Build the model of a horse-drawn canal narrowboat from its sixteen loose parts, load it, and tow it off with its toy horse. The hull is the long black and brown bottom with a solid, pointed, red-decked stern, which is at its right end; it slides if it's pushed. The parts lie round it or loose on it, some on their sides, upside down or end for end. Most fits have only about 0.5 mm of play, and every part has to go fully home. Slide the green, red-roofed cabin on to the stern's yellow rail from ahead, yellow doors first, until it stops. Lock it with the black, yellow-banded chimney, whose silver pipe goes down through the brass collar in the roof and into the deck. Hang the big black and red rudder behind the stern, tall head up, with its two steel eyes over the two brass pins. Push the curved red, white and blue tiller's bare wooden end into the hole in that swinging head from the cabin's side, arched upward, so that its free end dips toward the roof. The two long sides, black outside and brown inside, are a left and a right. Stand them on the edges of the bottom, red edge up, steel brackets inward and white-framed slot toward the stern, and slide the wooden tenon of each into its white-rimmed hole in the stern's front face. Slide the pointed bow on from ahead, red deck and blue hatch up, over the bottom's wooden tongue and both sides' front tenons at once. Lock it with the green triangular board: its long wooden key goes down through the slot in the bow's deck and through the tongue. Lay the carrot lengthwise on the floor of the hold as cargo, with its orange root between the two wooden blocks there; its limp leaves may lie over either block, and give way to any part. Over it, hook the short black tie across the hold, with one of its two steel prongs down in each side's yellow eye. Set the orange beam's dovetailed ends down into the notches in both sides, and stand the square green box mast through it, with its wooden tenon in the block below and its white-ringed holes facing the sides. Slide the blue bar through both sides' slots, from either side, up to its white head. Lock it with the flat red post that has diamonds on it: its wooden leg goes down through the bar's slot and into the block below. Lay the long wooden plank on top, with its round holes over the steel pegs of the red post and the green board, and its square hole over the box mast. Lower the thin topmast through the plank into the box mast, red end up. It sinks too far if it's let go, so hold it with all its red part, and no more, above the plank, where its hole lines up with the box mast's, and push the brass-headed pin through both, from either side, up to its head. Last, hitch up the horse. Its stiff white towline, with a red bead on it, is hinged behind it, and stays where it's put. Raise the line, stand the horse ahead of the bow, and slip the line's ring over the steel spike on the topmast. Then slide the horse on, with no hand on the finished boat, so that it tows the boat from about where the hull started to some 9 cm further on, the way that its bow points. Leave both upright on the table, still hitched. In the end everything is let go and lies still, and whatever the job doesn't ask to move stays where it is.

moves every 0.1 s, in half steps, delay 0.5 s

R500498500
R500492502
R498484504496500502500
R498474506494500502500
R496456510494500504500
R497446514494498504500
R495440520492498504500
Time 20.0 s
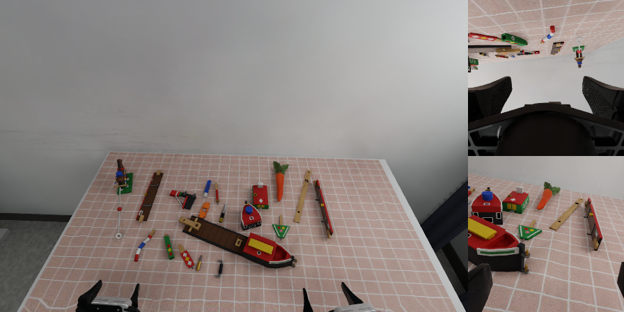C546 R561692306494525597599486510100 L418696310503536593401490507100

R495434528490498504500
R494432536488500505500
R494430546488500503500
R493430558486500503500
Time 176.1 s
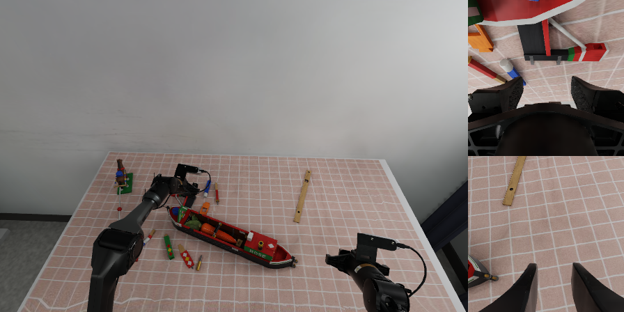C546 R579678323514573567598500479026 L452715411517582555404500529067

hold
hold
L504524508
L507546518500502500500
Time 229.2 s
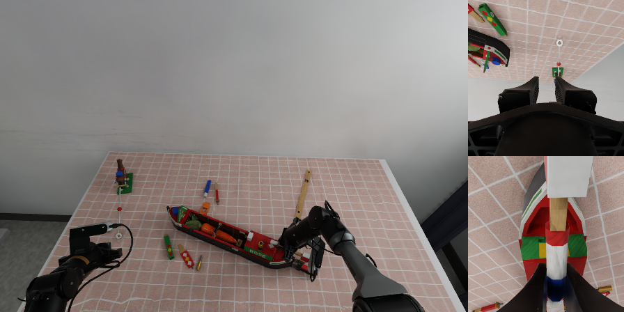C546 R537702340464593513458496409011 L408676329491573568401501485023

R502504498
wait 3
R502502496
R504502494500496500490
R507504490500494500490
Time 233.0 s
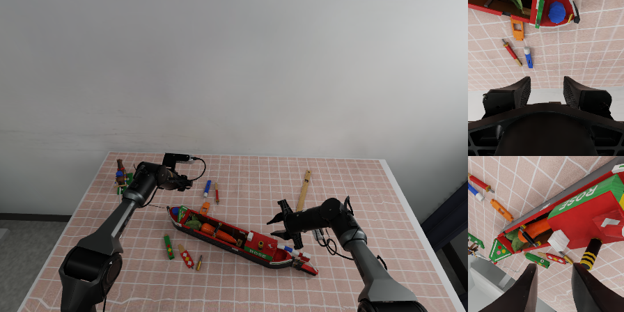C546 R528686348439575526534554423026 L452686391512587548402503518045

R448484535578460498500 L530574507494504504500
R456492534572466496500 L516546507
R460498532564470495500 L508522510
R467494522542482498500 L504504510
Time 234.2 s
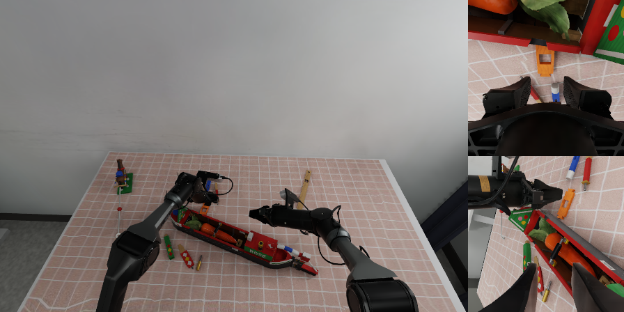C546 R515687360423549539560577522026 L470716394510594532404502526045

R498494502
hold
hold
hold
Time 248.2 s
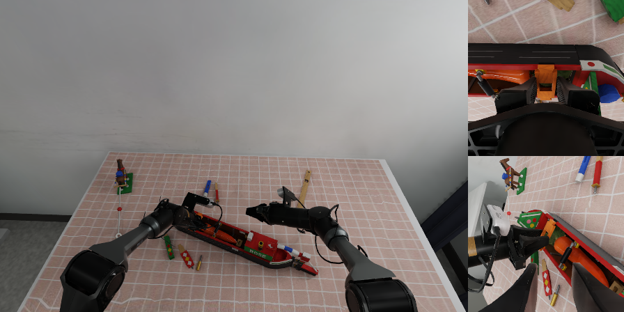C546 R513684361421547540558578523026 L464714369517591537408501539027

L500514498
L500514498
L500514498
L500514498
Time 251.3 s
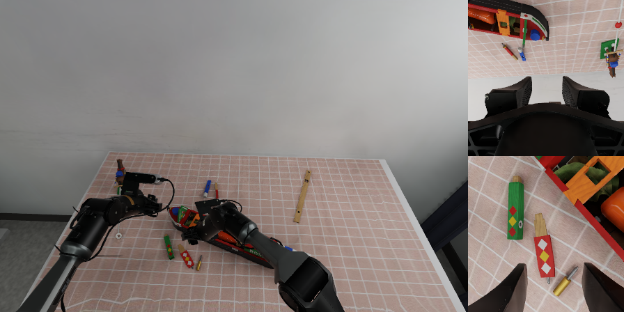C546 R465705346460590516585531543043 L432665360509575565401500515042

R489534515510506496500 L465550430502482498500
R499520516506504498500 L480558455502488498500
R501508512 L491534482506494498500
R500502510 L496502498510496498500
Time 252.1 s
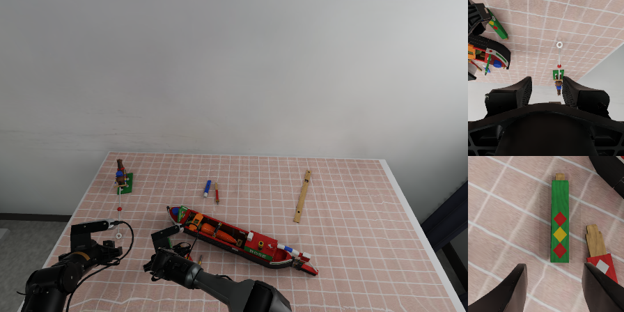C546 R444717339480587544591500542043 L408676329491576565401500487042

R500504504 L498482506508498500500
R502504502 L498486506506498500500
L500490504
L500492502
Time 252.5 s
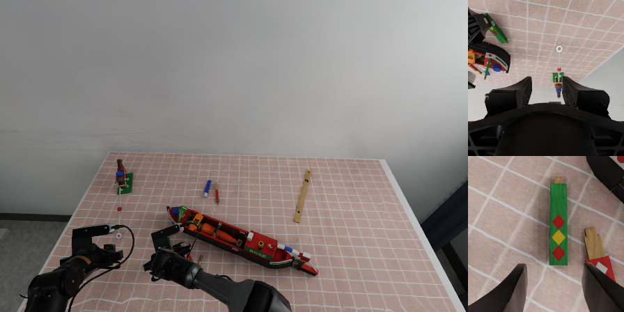C546 R444717340480587546591499541043 L408678328491575565401500487042

L498494502
hold
hold
hold
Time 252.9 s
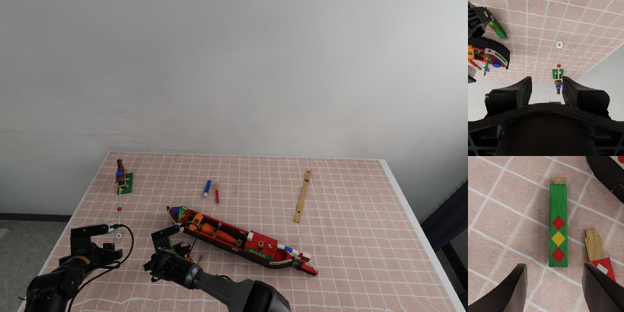C546 R444718340480587546591499541043 L408676329491574567401500486042

hold
hold
R504510506500502500500
R507522514500504500500
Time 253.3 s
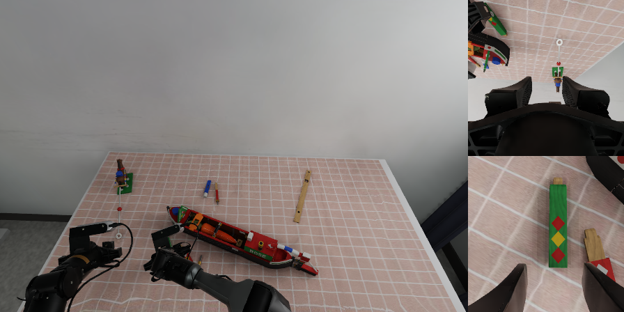C546 R444718340480587546591499541043 L408675329490573568401501485042

R505532516
R501540514
R497546512
R494546510
R494532510
R494520508
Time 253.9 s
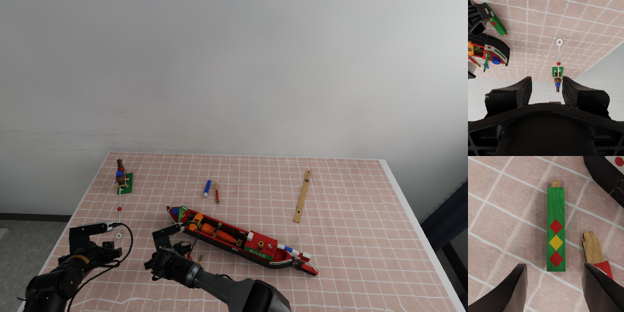C546 R444718341480586547591500540043 L408675329490573568401501485042

R494508506
R494502504
R496498502
hold
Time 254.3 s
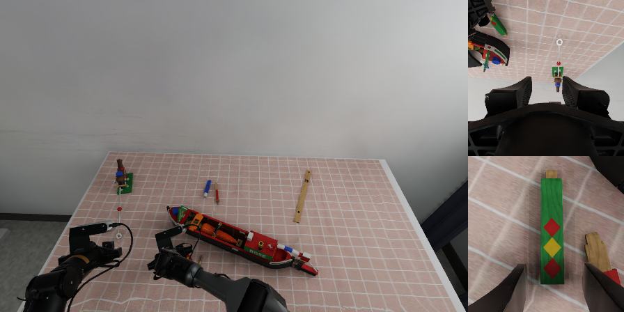C546 R444726343481587546592498540043 L408675329490573568401501485042

hold
hold
hold
hold
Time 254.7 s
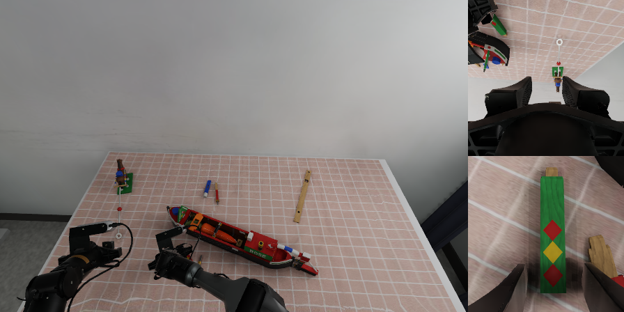C546 R444728344481587546592499540043 L408675329490573568401501485042

R500502500500500500460
R500502500500500500460
R500500500500500500473
R500500500500500500483
R500502500500500500483
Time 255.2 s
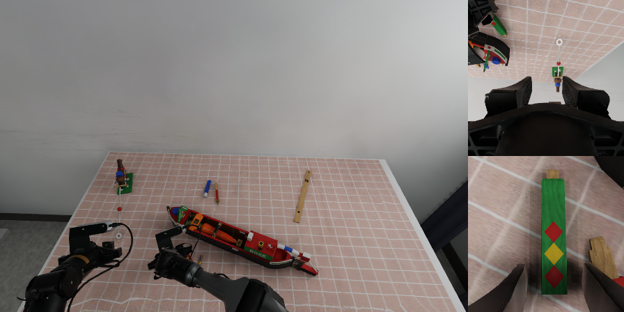C546 R444727344481587546592499540043 L408675329490573568401501485042

R500502500500500500483
R502484498
R502468496
R502448496
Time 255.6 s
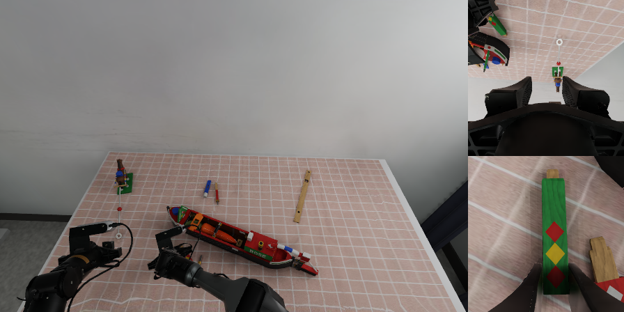C546 R444727344481587546592499540018 L408675329490573568401501485042

R502430496
R500442494
R500464492
R502484492
R502492492
R502492492
R502492492
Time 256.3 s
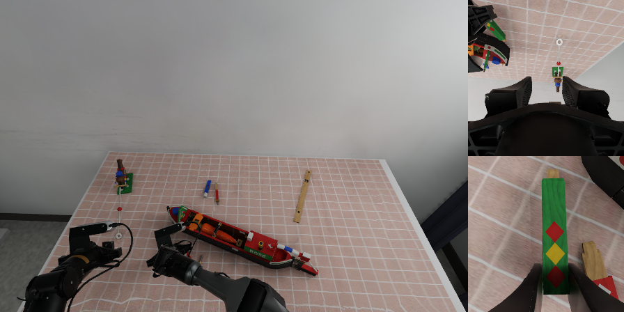C546 R444722345481586547592499539018 L408675329490573568401501485042

R500492492
R500494494
R500498496
hold
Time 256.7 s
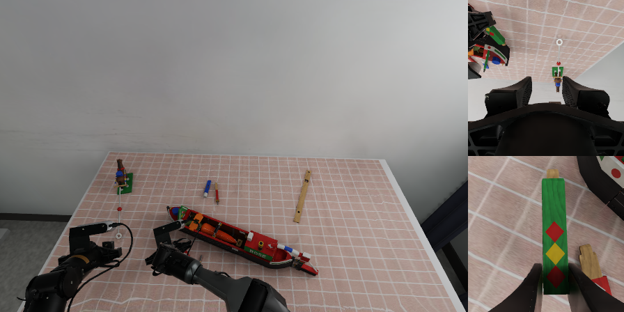C546 R444719345481586547592499539018 L408675329490573568401501485042

hold
hold
hold
R488470507499506514490
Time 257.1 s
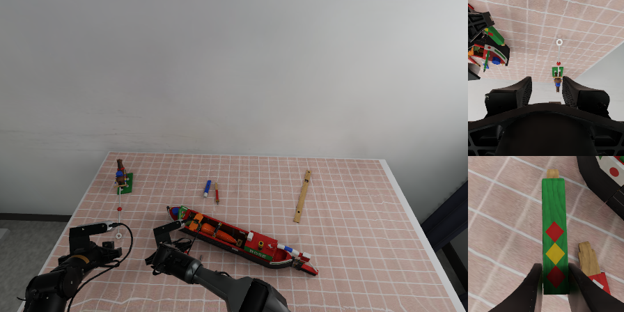C546 R444718344481586547592499539018 L408675329490573568401501485042

R477438515497512530490
R475408517490520545490
R479388523487526553490
R485376525481530561490
R489374525477534565490
R491370522471536569490
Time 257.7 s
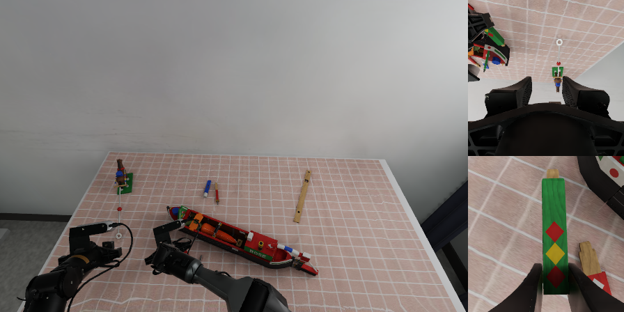C546 R443717344479586546592501539018 L408675329490573568401501485042

R495370522467536570490
R499374524463534570490
R501376526463534572490
R503386530459536570490
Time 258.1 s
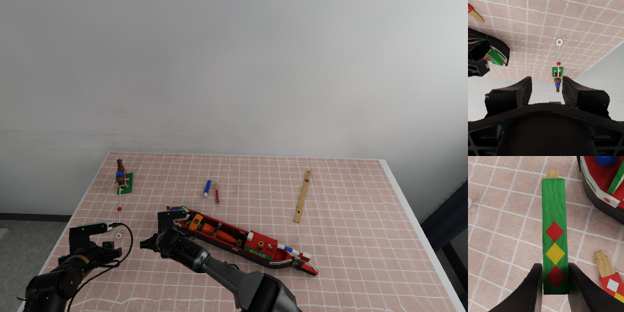C546 R440700346463582543593529524018 L408675329490573568401501485042

R504394532457536568490
R508414538453534566490
R508422542451534564490
R511440552449534563490
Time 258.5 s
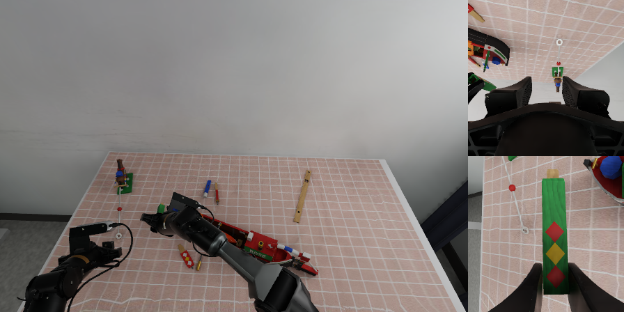C546 R440680350443573538578563496018 L408675329490573568401501485042

R513458557445534561490
R517482563443534555490
R521506565438534551490
R535544552430534539490
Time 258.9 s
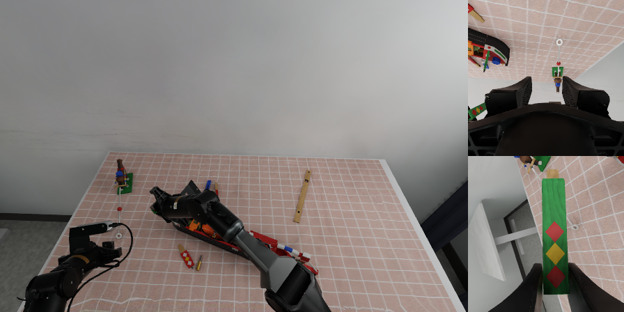C546 R441665355427559535548580465018 L408675329490573568401501485042

R548570540426534534490
R554582529427536528490
R555576525431536525490
R553568523439536523490
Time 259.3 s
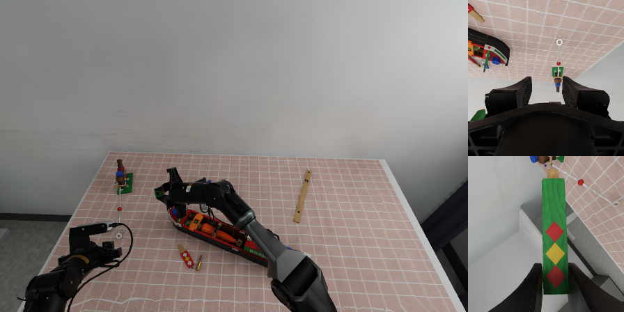C546 R443657363417544535513575435018 L408675329490573568401501485042

R551568524443534521490
R547576522449532515490
R543582518451530512490
R531578515464522508490
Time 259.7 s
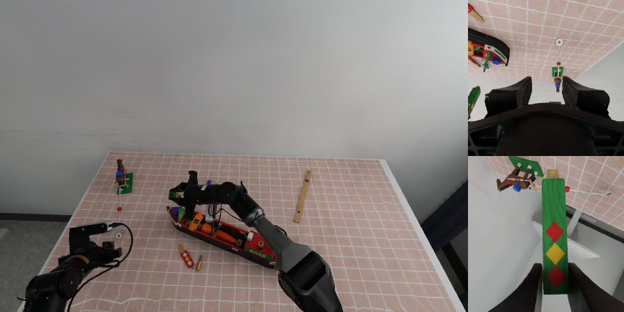C546 R451670368417545533488543411018 L408675329490573568401501485042

R519574511478516505490
R508552510488510503490
R504532510494506502490
R502516508
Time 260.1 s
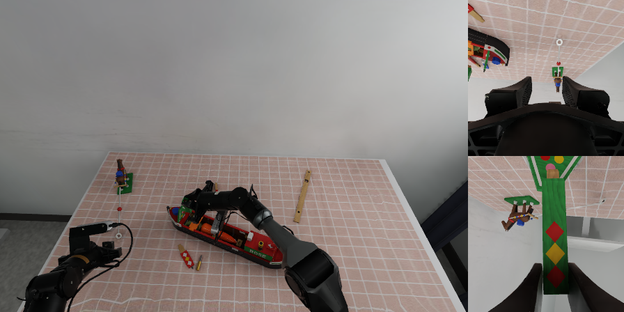C546 R460682370419549533469512406018 L408675329490573568401501485042

R502510508
R504512508
R504512508
R504510508
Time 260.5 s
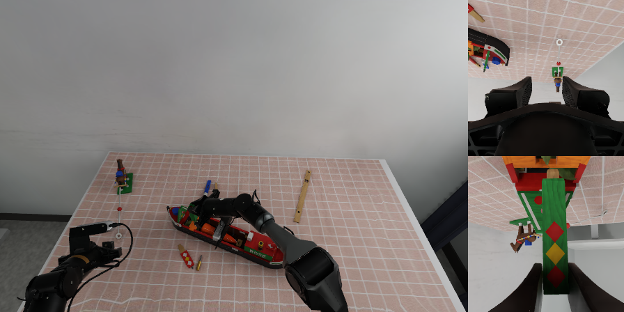C546 R462692370421551533462500408018 L408675329490573568401501485042

R504508504
R502504502
hold
hold
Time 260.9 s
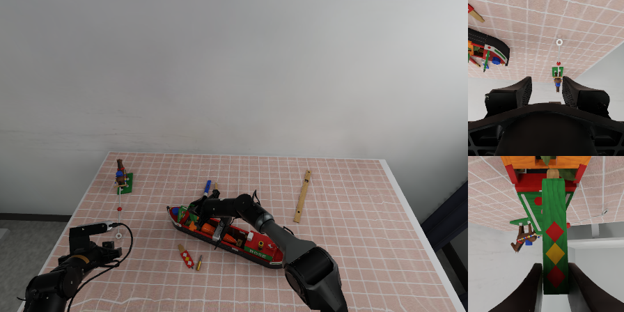C546 R462692371420550533461500408018 L408675329490573568401501485042

hold
R500506500
R500512502
R500512502
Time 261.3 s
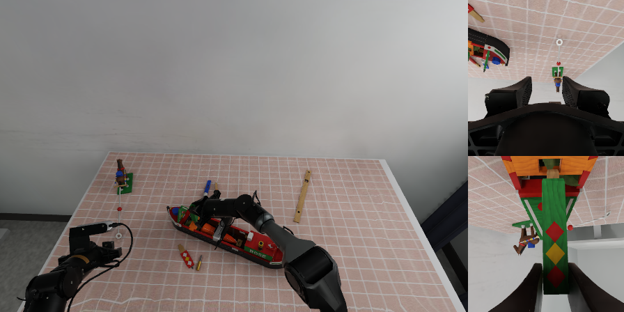C546 R463693371421551534460499408018 L408675329490573568401501485042

R502516502
R502516500
R502512500
R500506500
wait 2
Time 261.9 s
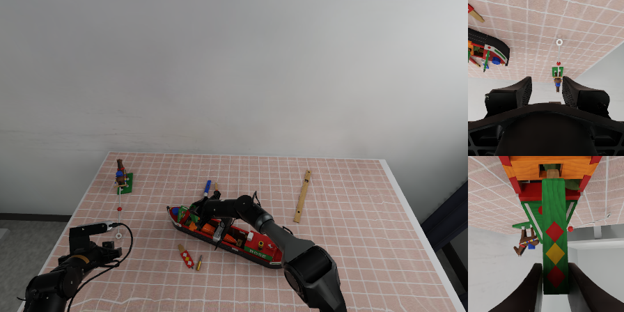C546 R463695372421551534460499408018 L408675329490573568401501485042

hold
R502500500502500498490
R502498500
R502502500
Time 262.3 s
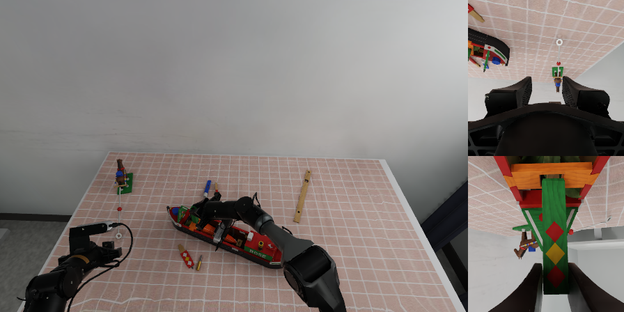C546 R463696372421551534460499408018 L408675329490573568401501485042

R500506500
R500508500
R500510500
R500514500
R500514498
R500514500
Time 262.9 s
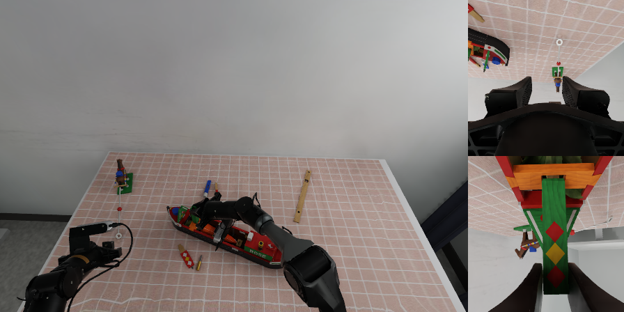C546 R463697372421551534460499408018 L408675329490573568401501485042

R500508500
R500504500
hold
hold
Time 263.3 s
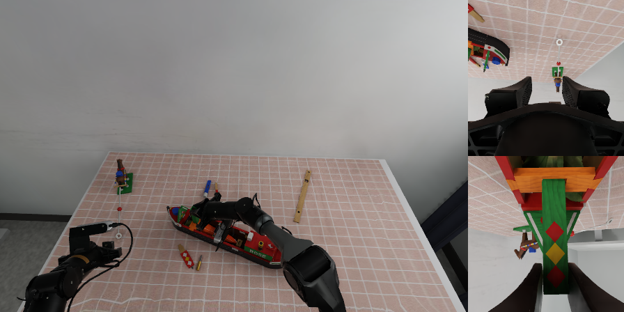C546 R463698372421551534460500408018 L408675329490573568401501485042

R500508500
R500512500502500502490
R500518500
R500520500
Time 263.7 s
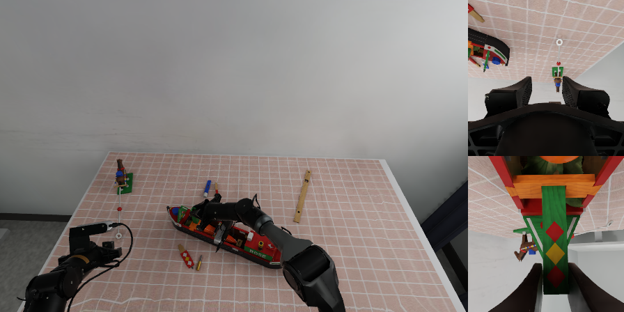C546 R463699372421551534460500408018 L408675329490573568401501485042

R500514500
R500512500
R500514500
R500514500
R500516500
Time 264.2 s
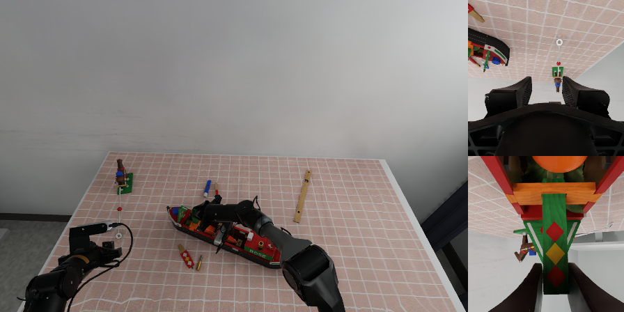C546 R463701372421550535460500408018 L408675329490573568401501485042

R500516502
R500516502
R500514500
R500514500
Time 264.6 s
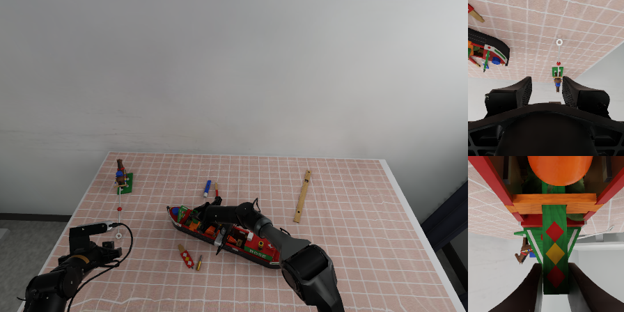C546 R464703372421550535460500408018 L408675329490573568401501485042

R500514502
R500514502
R500514500
R500514500
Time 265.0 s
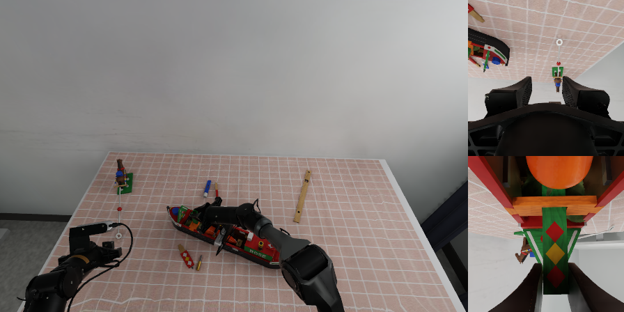C546 R464703372420549535460500408018 L408675329490573568401501485042

R500512500
R500512500
R500512500
R500512500
R500512500
R500512500
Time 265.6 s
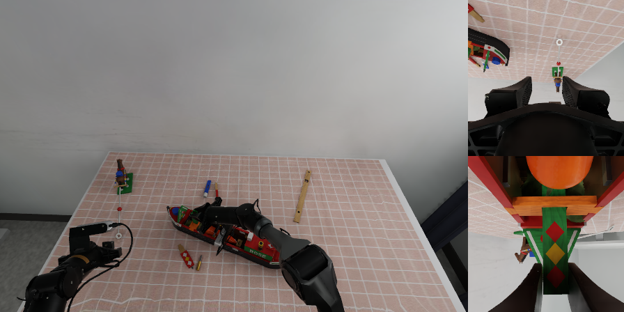C546 R464703372420549535460500408018 L408675329490573568401501485042

R500512500
R500512500
R500512500
R500512500
R500510502496498500490
R500510502494498500490
R500508502496500502490
R502506500500500502490
R500508496504500502490
R498508494506500500490
R496508494506500496490
R496508496504498492490
R496510498502500490490
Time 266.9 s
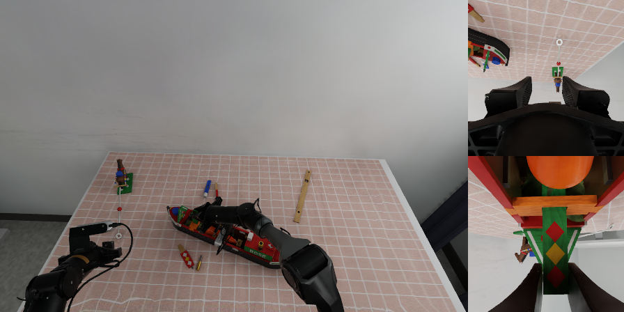C546 R464703372420549534460499408018 L408675329490573568401501485042

R496510502498500490490
R498512504496502492490
R502514508492502494490
R504502502496502500490
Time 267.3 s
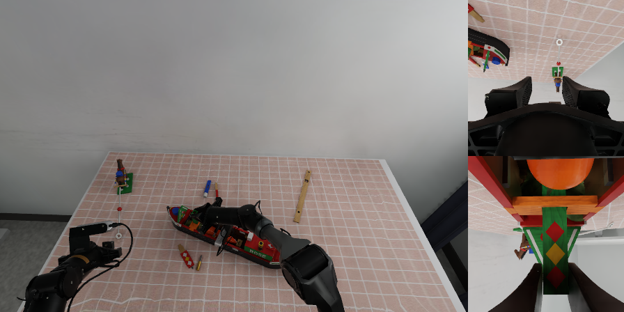C546 R464703372419547535460500408018 L408675329490573568401501485042

R504502498500500504490
R504504498
R504502500
hold
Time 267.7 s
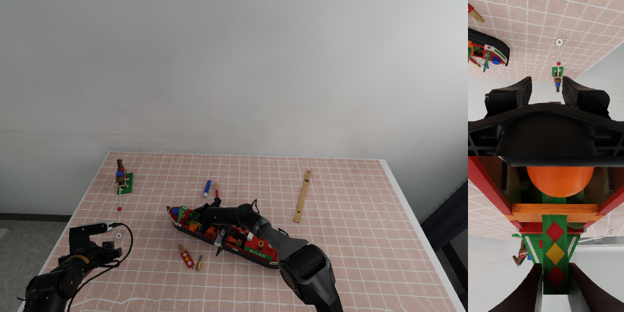C546 R463705372421550535461501408018 L408675329490573568401501485042

hold
hold
hold
hold
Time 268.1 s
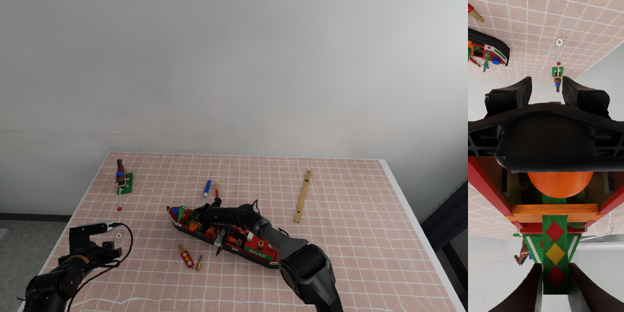C546 R463705372420549535460500408018 L408675329490573568401501485042

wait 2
R498496500500500500516
R496490498502498502516
R512476491500498502512
R527454483
R535428480
R533408478
R519398487508496504500
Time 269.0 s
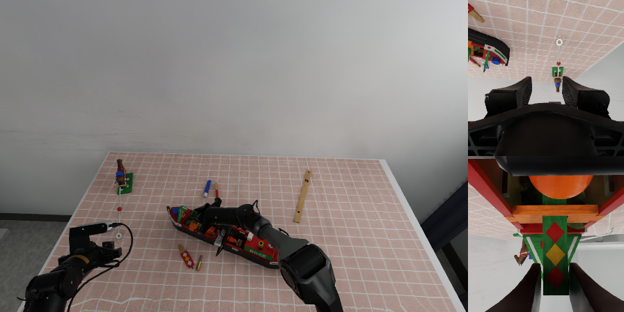C546 R463705372420550535460501408026 L408675329490573568401501485042

R508398498514492501500
R505406518532484496500 L504490534
R508408534548478494500 L507478570500502500500
R518410547562472489500 L517472607502504502500
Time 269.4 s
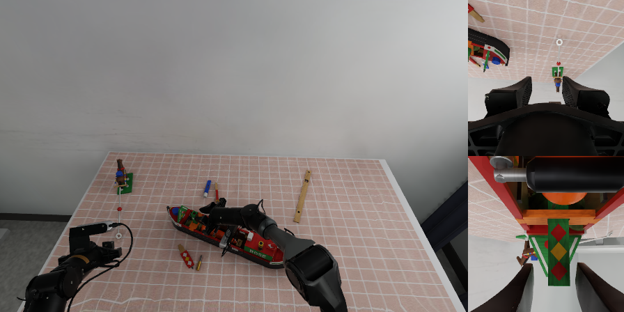C546 R468702371421551535460502408032 L408675329490573568401501485042

R523418553569470485500 L526476631504506502500
R529432553575468478500 L539486642506508500500
R533442552577468474500 L547496648504508500500
R537452550579466470500 L559506645506508500500
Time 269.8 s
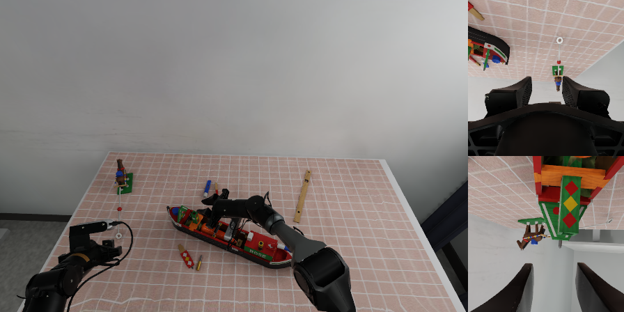C546 R471691373421549537465513407032 L408674332490573568401500486042

R538458548579466468500 L567516643506508500500
R544470546576466464500 L577528634506510500500
R546480544576468462500 L582536630506510500500
R552494539574466460500 L590546620506512498500
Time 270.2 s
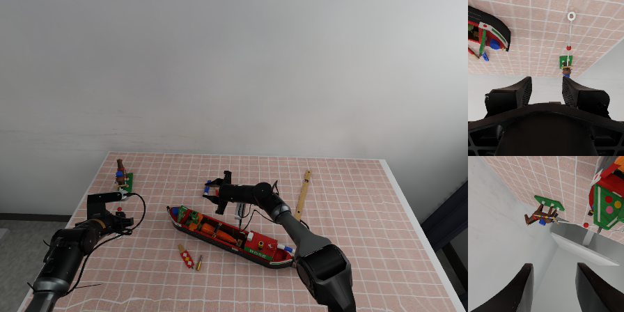C546 R476681383419542541482550415032 L412671353492573568401499490042

R556504539574466458500 L596554613506512498500
R562518535572464456500 L603562603506512498500
R566528533570462455500 L607566597506512498500
R567544525564460455500 L610574585506512496500
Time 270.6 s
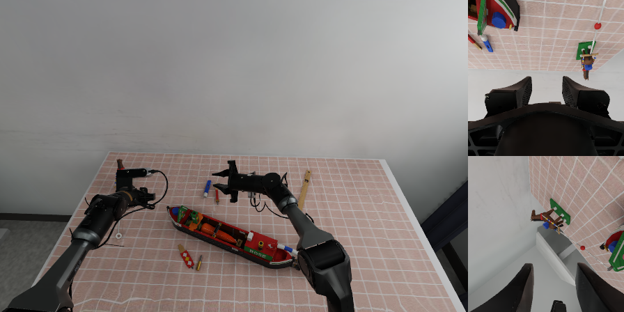C546 R484679393419539544509582443032 L423675376496572569400498495042

R567554519560460455500 L612578577506512496500
R549558510544470468500 L609580563504512496500
R528558505531478478500 L607578553504512496500
R508530500516486491500 L596572539504512496500
